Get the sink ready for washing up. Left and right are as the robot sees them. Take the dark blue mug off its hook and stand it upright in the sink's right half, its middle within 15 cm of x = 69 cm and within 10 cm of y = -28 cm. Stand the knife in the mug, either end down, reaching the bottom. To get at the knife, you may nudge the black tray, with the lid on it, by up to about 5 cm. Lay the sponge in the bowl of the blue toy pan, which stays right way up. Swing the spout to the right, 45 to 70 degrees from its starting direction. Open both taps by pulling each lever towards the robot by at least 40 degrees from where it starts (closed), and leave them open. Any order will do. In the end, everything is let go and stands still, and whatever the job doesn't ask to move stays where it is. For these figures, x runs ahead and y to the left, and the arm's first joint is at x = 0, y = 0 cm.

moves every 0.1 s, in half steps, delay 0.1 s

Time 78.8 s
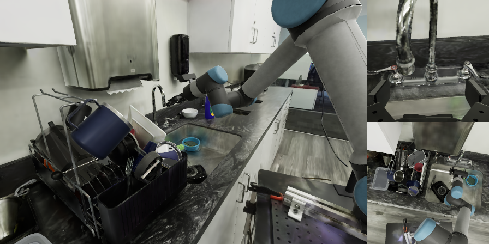C521 R486558466434552555564500577082

R465508521
R460510522
R468510518
R468510521
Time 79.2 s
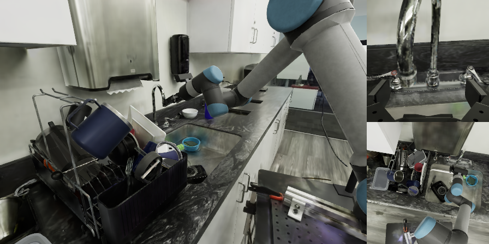C521 R482558468434552555564500577082

R467510524
R472508522
R486508529
R499508533
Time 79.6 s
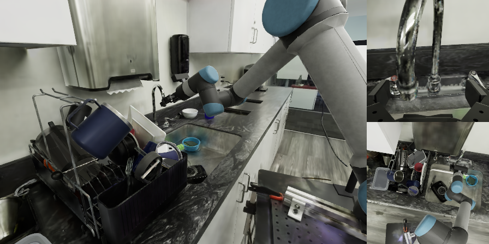C521 R478558470434552555564500577082

R507510532
R518510535
R526510536
R532508539
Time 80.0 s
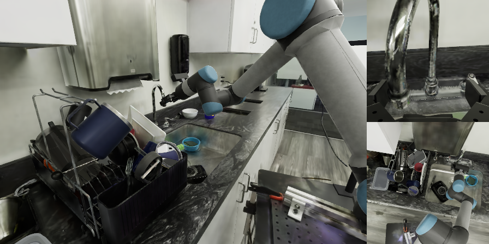C521 R478558473434552554564500577082

R529508533
R531508534
R530508537
R533508540
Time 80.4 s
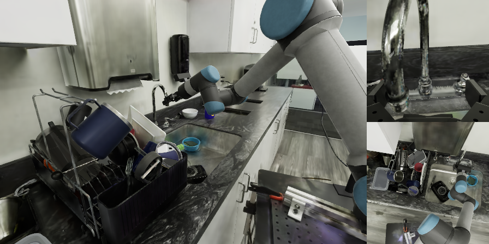C521 R481558476434552554564500577082

R529508536
R529508539
R530508540
R530508543
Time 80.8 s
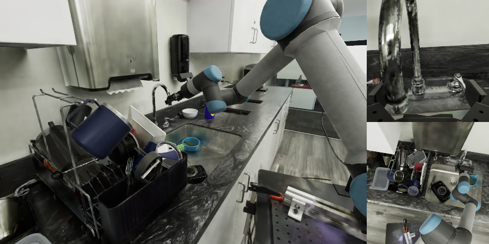C521 R484558480434552554564500577082

R525508537
R525508540
R526508541
R526508544
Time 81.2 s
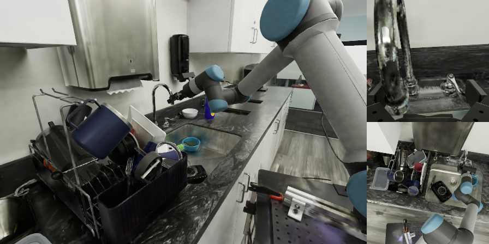C521 R487558484434552554564500577082

R527508548
R525508552
R521508548
R520508549
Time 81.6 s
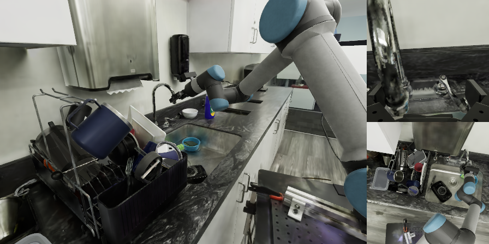C521 R489558488434552554564500577082

R520510549
R517510544
R517510546
R516508548
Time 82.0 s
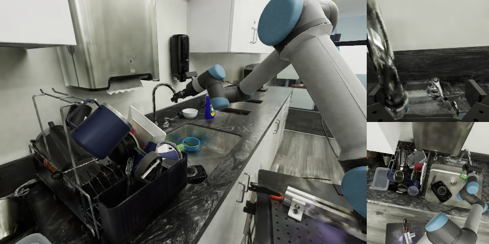C521 R491558493434552554564500577082

R513508542
R513508545
R513508548
R512510540
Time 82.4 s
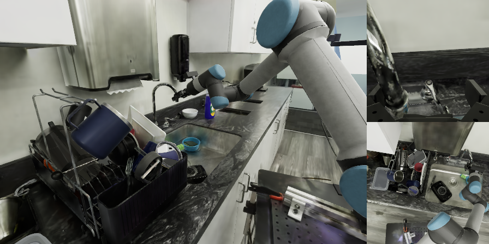C521 R492558498434552554564500577082

R511510530
R509510522
R514512504
R519514491
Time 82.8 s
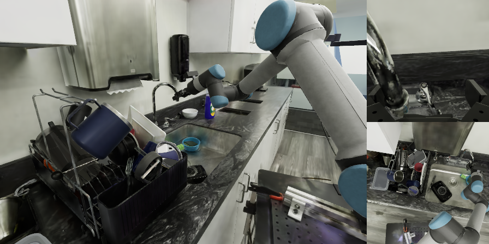C521 R492558501434552554564500577082

R525518480
R529516472
R527514468
R527512468
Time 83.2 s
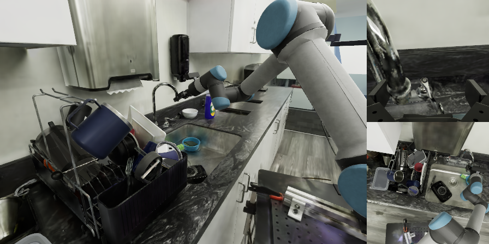C521 R494560499434553554564500577082

R526510469
R521508476
R521506479
R520506480
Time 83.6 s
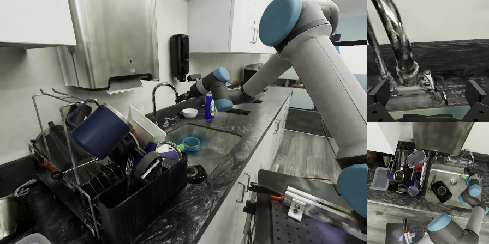C521 R496561494434553554564500577082

R518506481
R518506481
R517506483
R518504484
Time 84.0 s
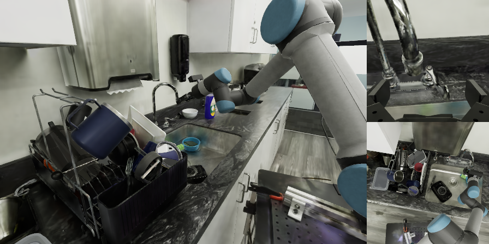C521 R498562492434553554564500577082

R516504485
R516504488
R515502490
R513502491
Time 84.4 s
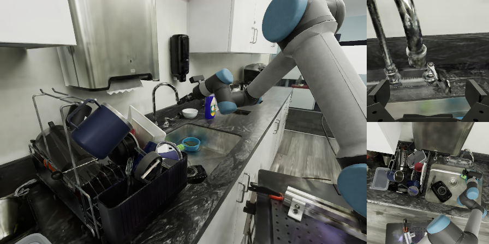C521 R499563489434553554564500577082

R512502492
R510502494
R510502494
R512502495
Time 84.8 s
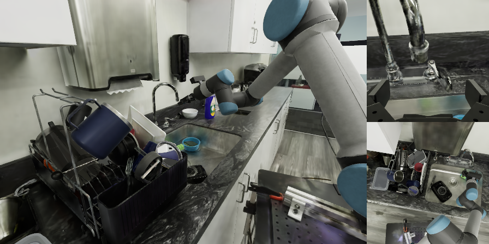C521 R500563488434553554564500577082

R510502496
R510502496
R510502496
R510500496
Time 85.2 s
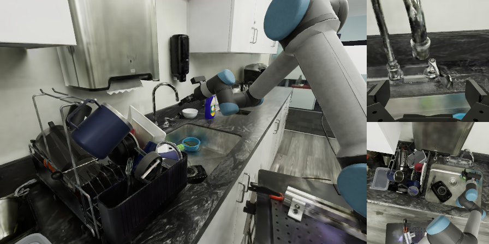C521 R500563487434553554564500577082

R510500496
R510500496
R510502496
R509502498
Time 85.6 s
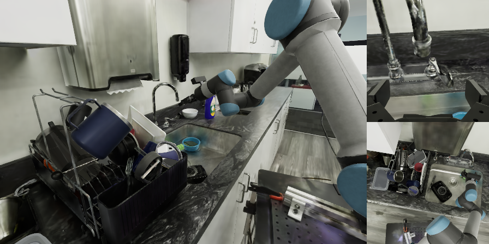C521 R501563486434553554564500577082

R509502498
R507500499
R508500501
R507500502
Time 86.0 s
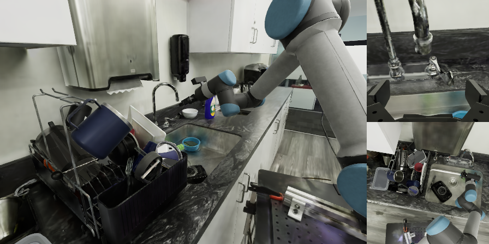C521 R501564485434553554564500577082

R507500502
R505500503
R505500503
R505498503
R505498503
R503500503
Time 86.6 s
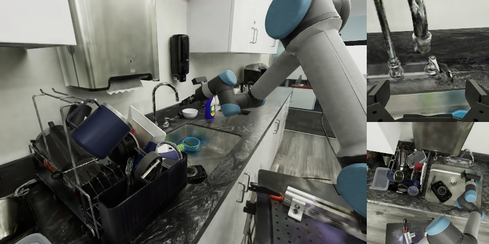C521 R502564485435553554564500577082

hold
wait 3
R467510490499496499500
R388536458496490496500
R289570410492482491500
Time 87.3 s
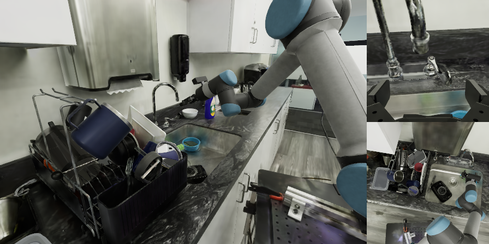C521 R501564485435553554564500577082

R303568413493484493500
R243590367491478490500
R304572391493482493500
R281584362492480491500
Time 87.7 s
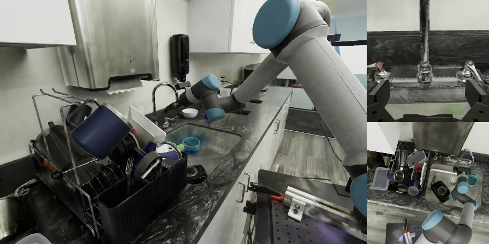C521 R478571476433556548558500581082

R338564393495486494500
R357560397496488493500
R402544426496492496500
R436532449497494497500
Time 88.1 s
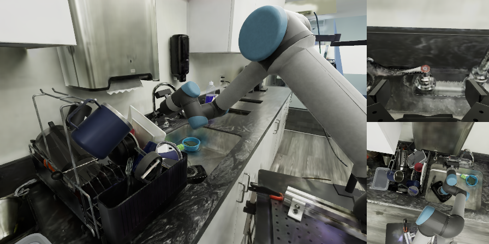C521 R457578463431559543553500585082

R464522468
R481516482
R489512488
R493510493
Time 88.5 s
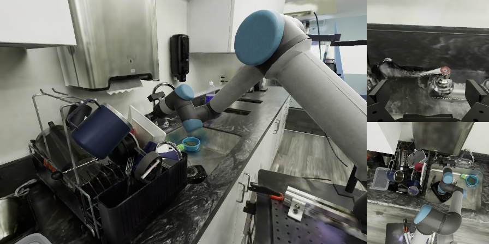C521 R452580458431559541551500586082

R495508494
R497506497
R499504499
hold
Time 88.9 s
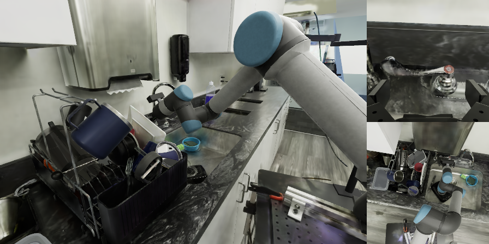C521 R451581458431560541551500586082

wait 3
R491496508
R481494512
R469492517
R463492519
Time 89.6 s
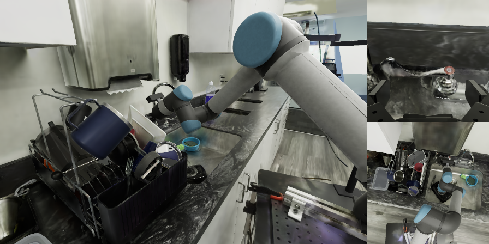C521 R450581458431560541551500586082

R459492520
R466494516
R466492516
R464492516
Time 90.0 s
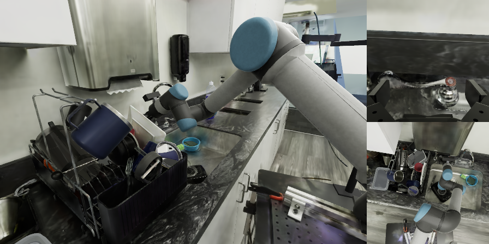C521 R445580460431560541551500586082

R462492518
R458492519
R456492520
R466494516
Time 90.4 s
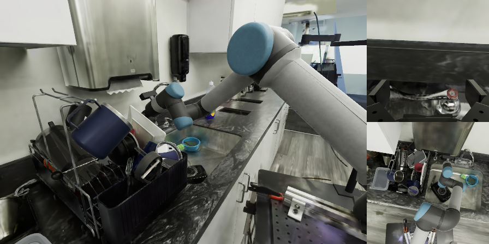C521 R441579463431560541551500586082

R468504515
R471514515
R471520515
R469526517
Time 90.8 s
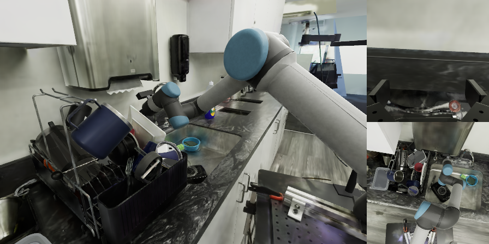C521 R437579465431560541551500586082

R469528517
R469528517
R469530517
R469532517
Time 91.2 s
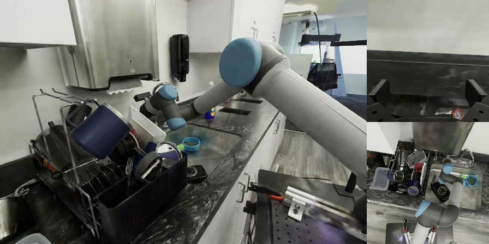C521 R434582467431560541551500586082

R477528513
R490524506
R506520500
R520514493
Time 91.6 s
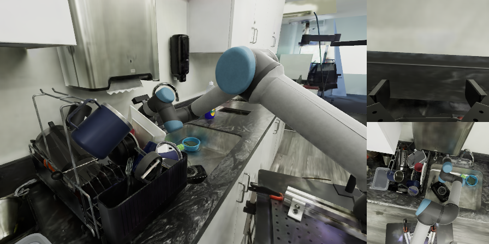C521 R431586468431560541551500586082

R532508488
R539506487
R543506486
R548508487
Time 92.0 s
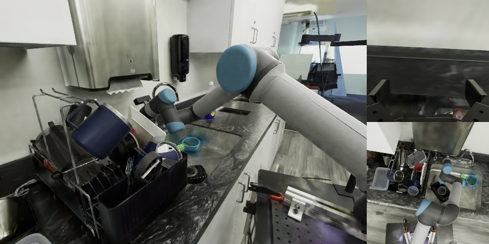C521 R433586468431559541551500586082

R546508489
R547508490
R550506493
R549506494
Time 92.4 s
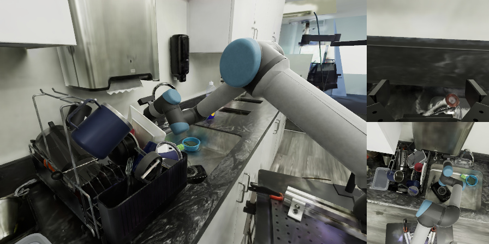C521 R439586467431559541551500586082

R550506496
R550506499
R547506499
R545506503
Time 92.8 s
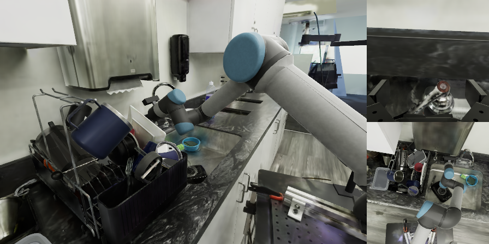C521 R444586466431559541551500586082

R545506505
R535506503
R525506502
R516506500
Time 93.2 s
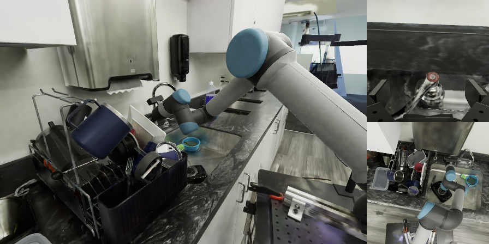C521 R449586467431559541552500586082

R510496494
R511484488
R511474485
R512464484
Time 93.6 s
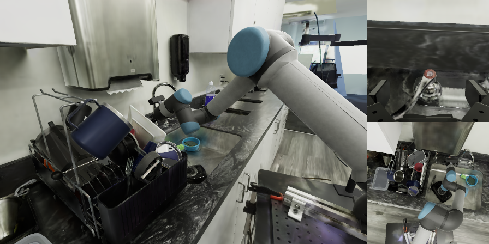C521 R450586467431559541551500586082

R512454484
R512448484
R511446485
R508456488
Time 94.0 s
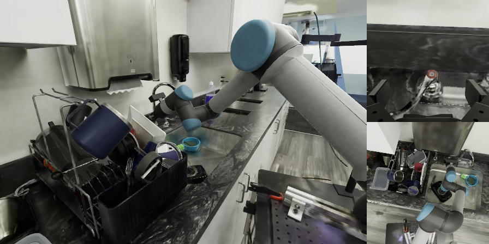C521 R452582465431560541551501586082

R505466490
R505476493
R502484496
R502488496
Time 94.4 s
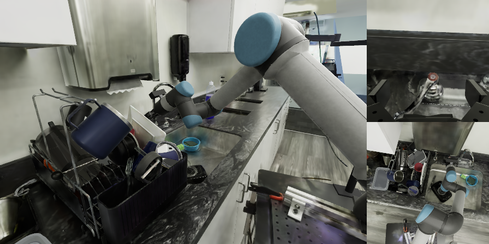C521 R452578464431560541551501586082

R500494497
hold
hold
hold
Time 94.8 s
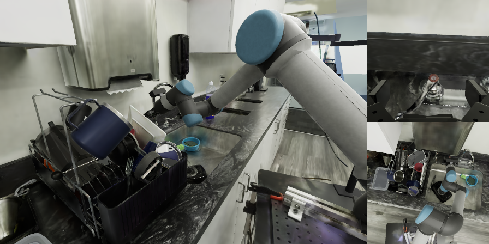C521 R452577464431560541551500586082

hold
hold
hold
hold
hold
R500504503
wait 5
R504500499499500499500
R514500498496498496500
R531500496489496491500
R553498493484492485500
R577494488476490482500
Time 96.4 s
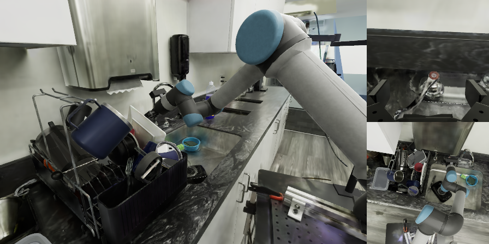C521 R454578464432562539550501586082

R600490478470488478500
R621486465462486478500
R639480449456484478500
R656476431450482480500
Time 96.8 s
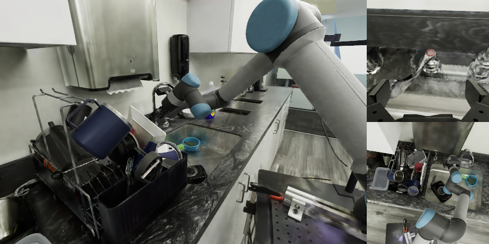C521 R464578461436571528546507588082

R665468412444482483500
R672460395440482487500
R671454380438484491500
R668446367438488496500
